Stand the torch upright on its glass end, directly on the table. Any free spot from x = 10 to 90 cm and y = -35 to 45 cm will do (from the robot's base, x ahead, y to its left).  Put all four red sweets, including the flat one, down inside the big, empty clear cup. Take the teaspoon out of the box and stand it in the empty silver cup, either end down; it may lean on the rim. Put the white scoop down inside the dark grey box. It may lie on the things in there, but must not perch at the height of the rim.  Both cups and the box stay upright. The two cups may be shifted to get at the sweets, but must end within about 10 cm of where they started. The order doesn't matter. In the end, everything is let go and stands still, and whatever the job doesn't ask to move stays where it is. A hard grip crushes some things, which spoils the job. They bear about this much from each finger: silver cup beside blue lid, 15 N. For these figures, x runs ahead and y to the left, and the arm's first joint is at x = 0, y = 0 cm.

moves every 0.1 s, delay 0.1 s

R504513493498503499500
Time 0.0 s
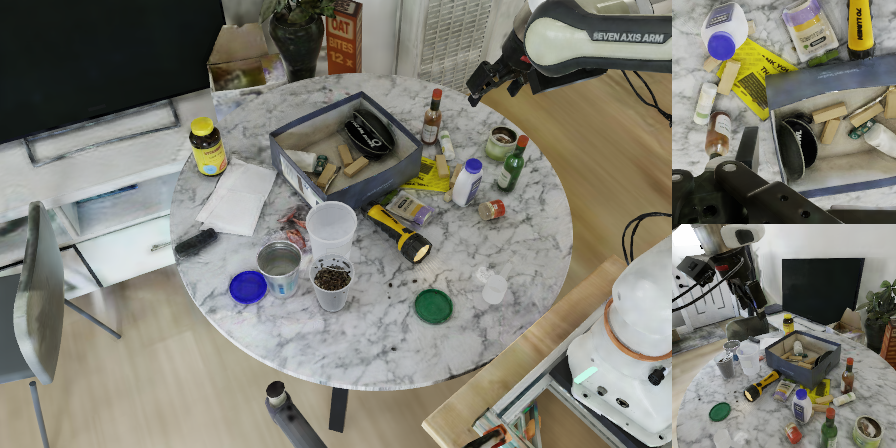C552 R574668451480596520410491457088e642583333

R507526486496505497500
R508530484495507497500
R510534481495508496491
R511536481495509496491
R512539481495510495494
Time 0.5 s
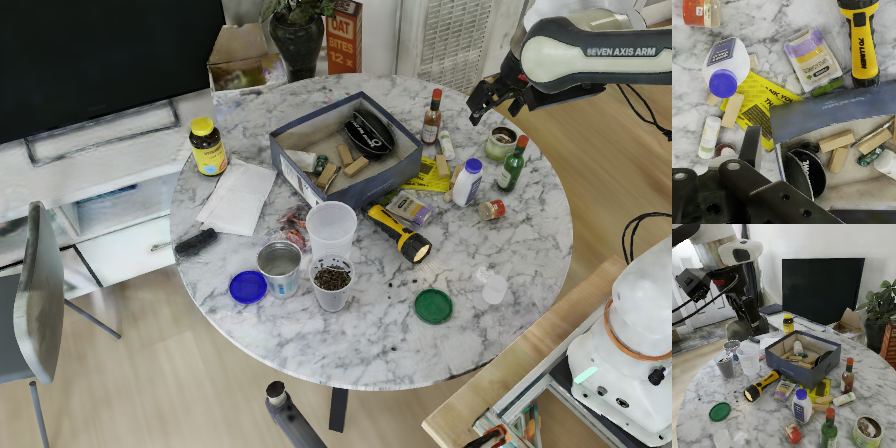C552 R576677445484598515408491462083e641582333

R510531486497509496500
R510532486497509496495
R511534485496510496495
R513538483495510496500
R511531487496508497500
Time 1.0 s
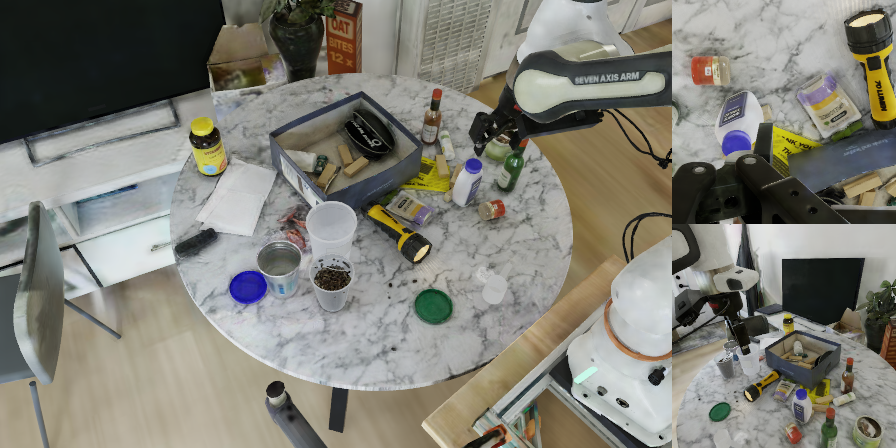C552 R580690437490599508404492472074e639582334

R510533486496509497495
R510534485496510497495
R510539482495510497500
R508532486496508498500
R507533485495509498500
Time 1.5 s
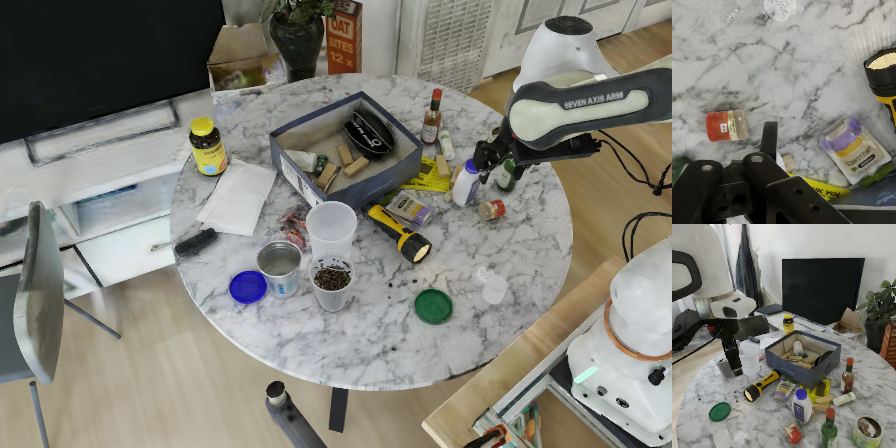C552 R584703430495600501402495481069e637581337

R507535485494510498500
R508539482494511498500
R506533486495509499500
R506535485495509499500
R507536485494510499500
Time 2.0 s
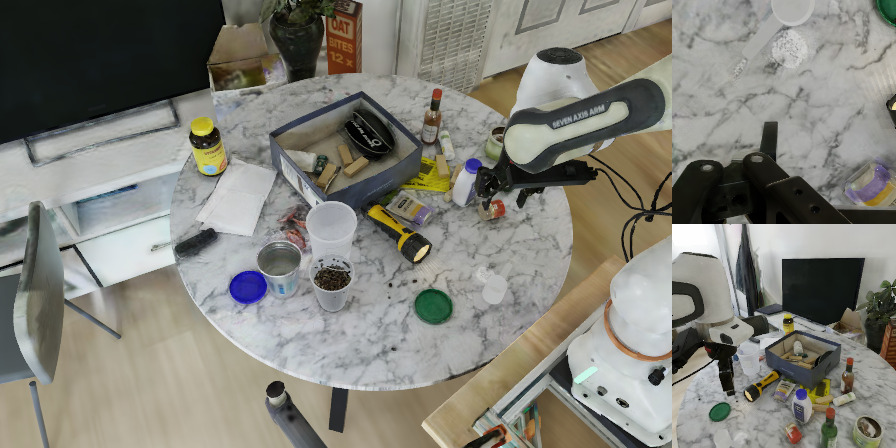C552 R587716423497600494401497490069e633580343

R508540483493510498500
R507533486495509499500
R507535487494509499500
R506537486494510499500
R507539485494510499500
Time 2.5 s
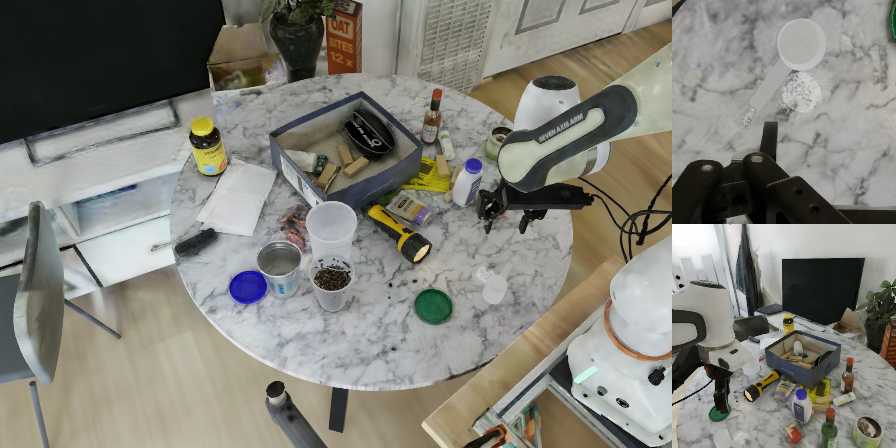C552 R590729417498599486400498500069e627579353

R506536487494509499500
R504532489495507499500
R502527493496505500500
R501522495497504501500
R500518497497503501500
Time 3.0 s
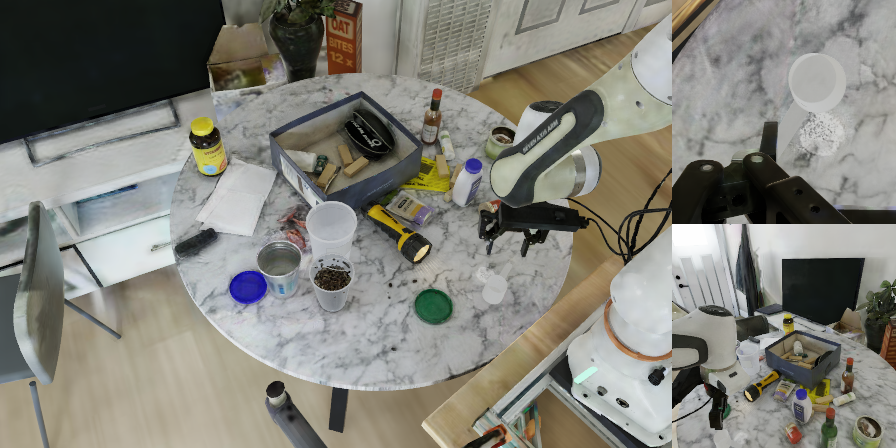C552 R593741411498598479400500510069e621581364

R500515499498502501500
R499513501498502501500
R498511502
R498511503499501501500
R498511503499501501500
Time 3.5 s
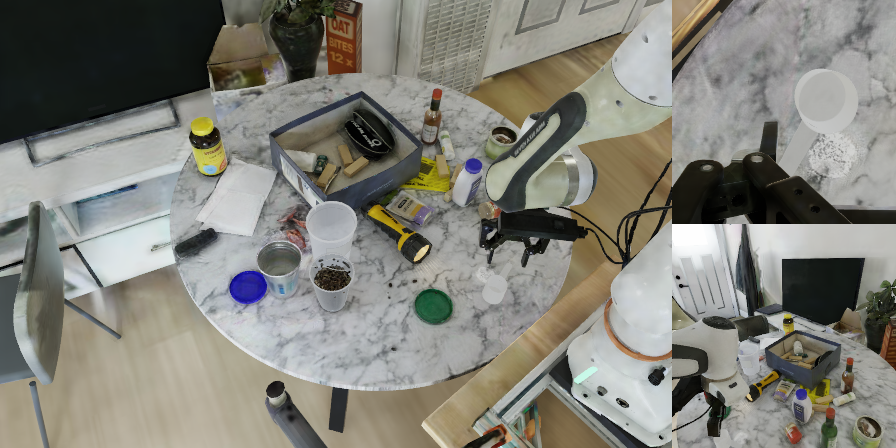C552 R594746408497597475401500513069e617582370

R498509503
R497506504
R497504505
R496502505
R496501505
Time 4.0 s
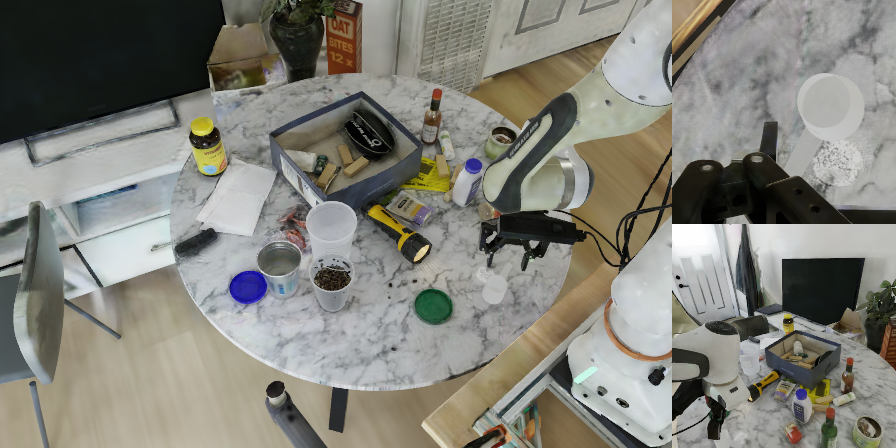C552 R594748408497597474401501514069e615583373

R496501505
R497501505
R497501505
R497501505
R497501505
R497501505
R497501504
R498501503
hold
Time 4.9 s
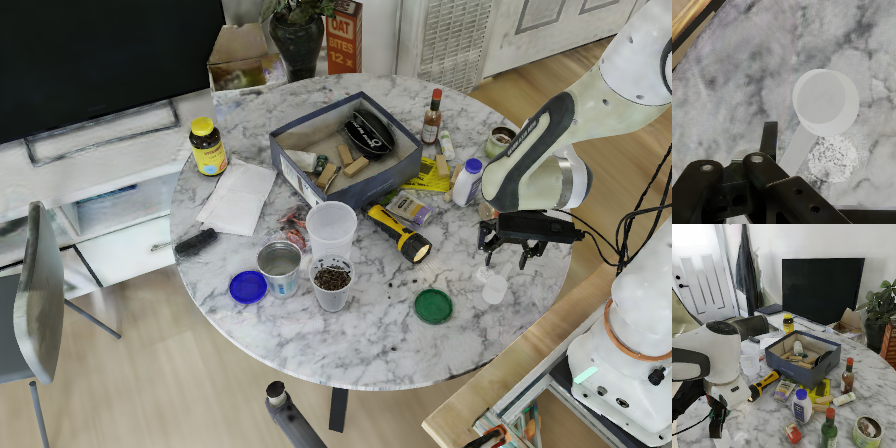C552 R593748409496597475401500514069e615584373

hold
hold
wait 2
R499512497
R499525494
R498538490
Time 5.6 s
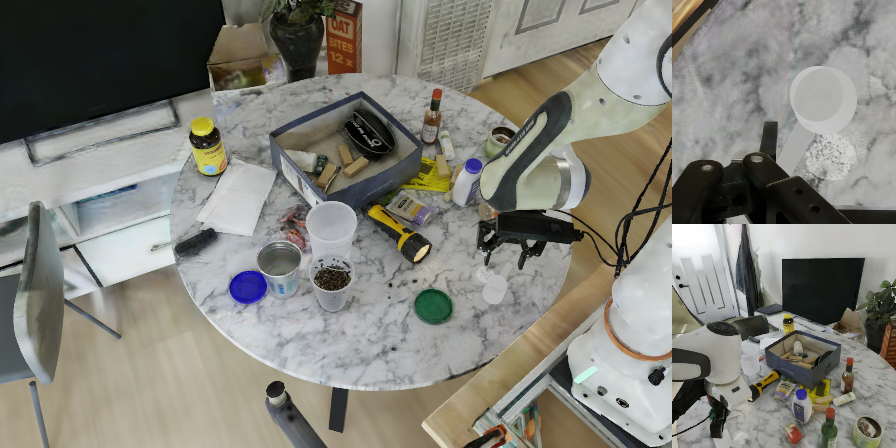C552 R593749409495597475401499514069e613585375

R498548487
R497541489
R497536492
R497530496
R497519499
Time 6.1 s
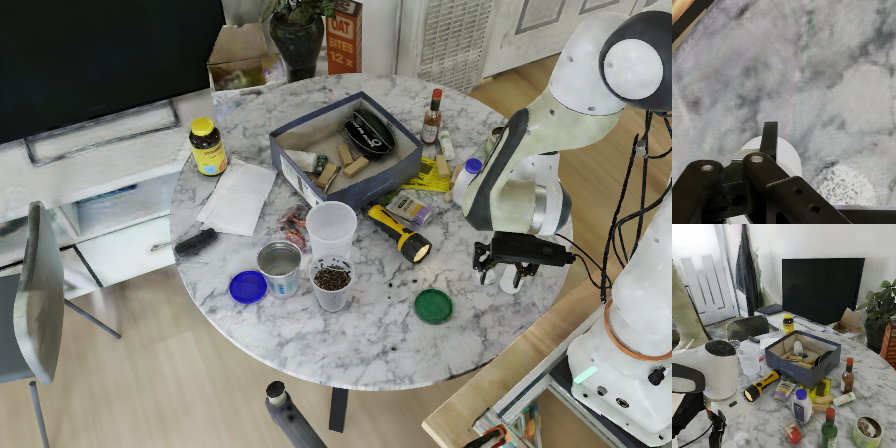C552 R593762405497597475401500513069e603592387

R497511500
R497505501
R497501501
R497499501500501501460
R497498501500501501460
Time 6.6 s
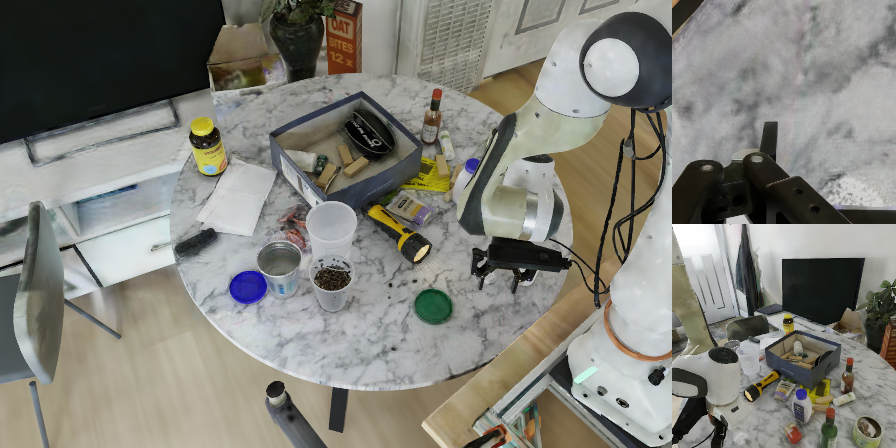C552 R593767405497597475401501513068e601596392

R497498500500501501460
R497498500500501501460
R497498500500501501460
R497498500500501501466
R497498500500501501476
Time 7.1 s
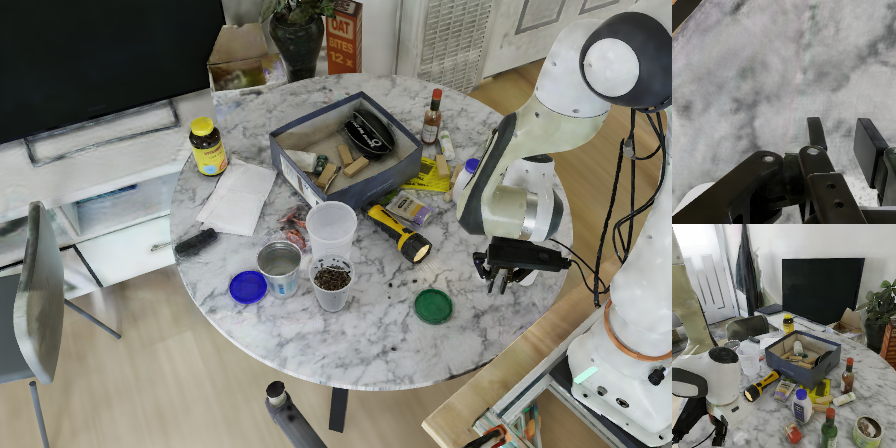C552 R593767405497597475401501513019e601596393

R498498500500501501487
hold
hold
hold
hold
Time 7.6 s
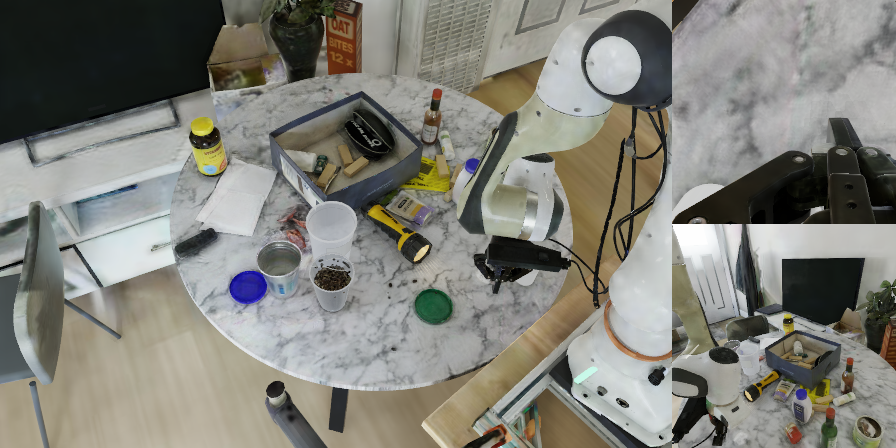C552 R592767405496597475401500514000e602596393

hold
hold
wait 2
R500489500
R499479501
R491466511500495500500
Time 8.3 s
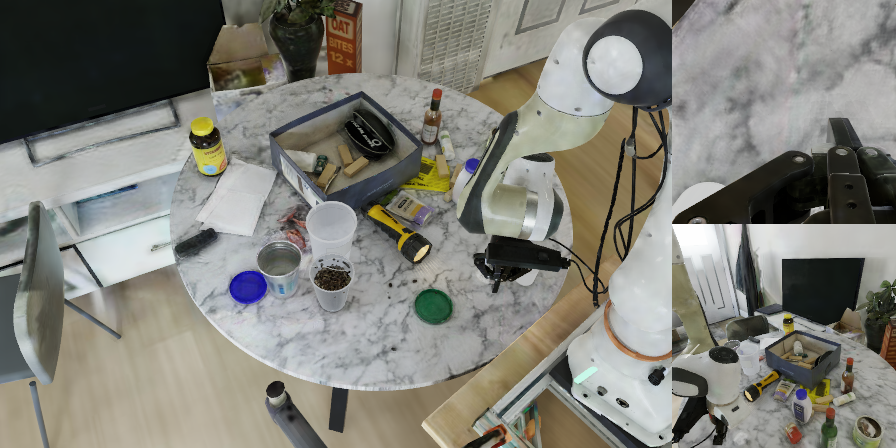C552 R592766406496597475401500514000e602595392

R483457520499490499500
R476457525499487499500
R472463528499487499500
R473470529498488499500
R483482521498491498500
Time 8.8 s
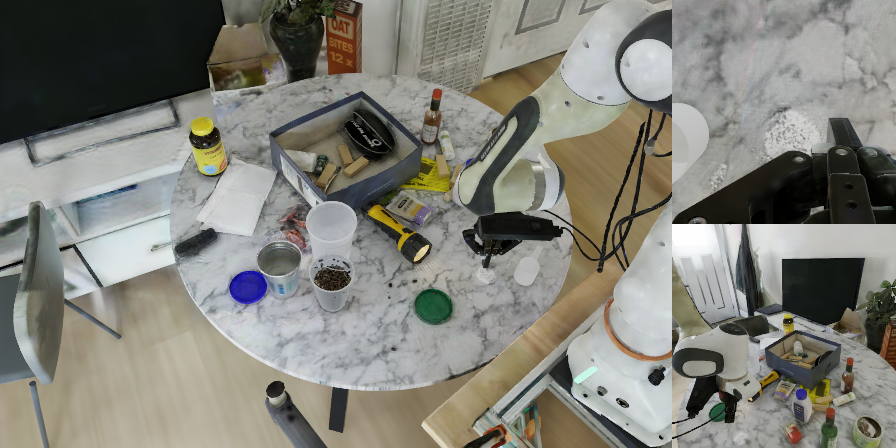C552 R584753415498597476400498500000e607588382

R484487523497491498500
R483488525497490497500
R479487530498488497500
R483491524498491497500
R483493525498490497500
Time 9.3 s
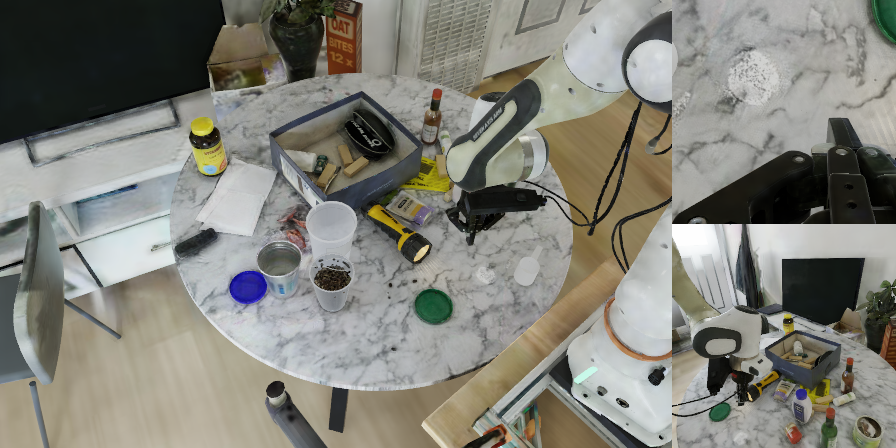C552 R576746426500597477401497487000e607588380

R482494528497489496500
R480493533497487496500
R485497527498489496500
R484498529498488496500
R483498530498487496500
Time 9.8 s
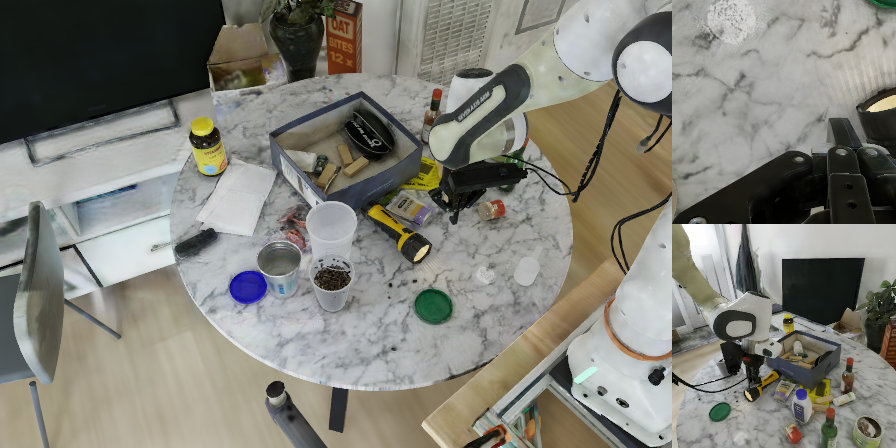C552 R567741436503597477403497477000e605589382

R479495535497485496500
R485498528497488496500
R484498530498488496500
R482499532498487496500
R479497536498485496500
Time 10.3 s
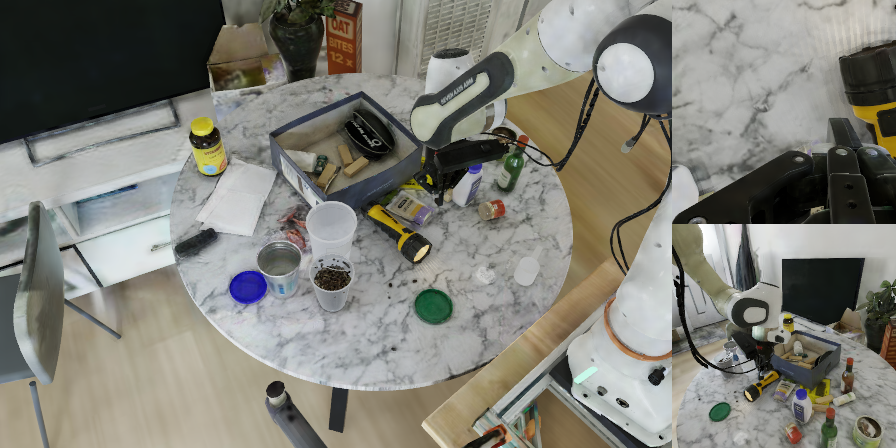C552 R560737446506597478407497464000e602592386

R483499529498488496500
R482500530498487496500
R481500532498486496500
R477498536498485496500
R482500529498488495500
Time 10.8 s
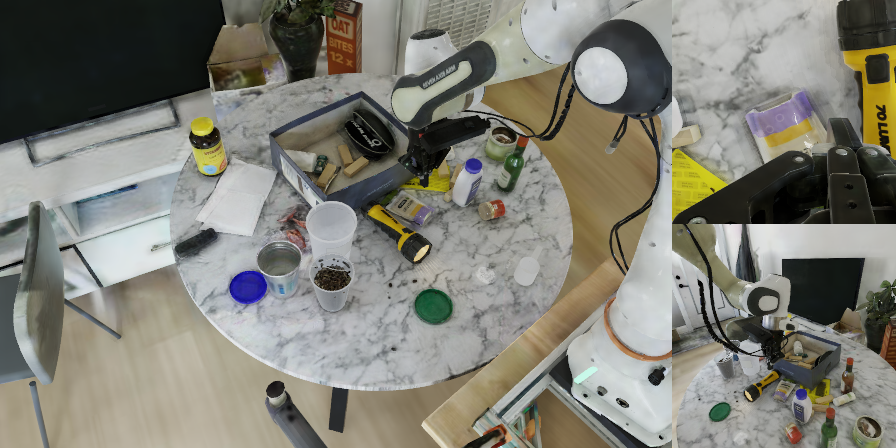C552 R551733457509597479412497452000e598596391

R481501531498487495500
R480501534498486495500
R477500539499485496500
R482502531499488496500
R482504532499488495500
